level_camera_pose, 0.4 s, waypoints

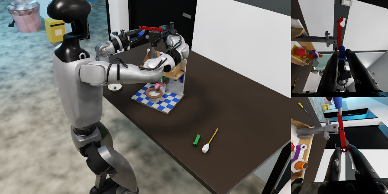R 83 439 1062, -20 11 97, -12 -99 8, 14. L -28 453 1053, 85 -19 49, -24 -97 4, 14. Camera 783, 0 60 80, 100 0 0
R521610516480511597488401508014 L493613513585481549476403504014

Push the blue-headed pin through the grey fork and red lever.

R521610516480511597489401508000 L494617510587485547478403509000
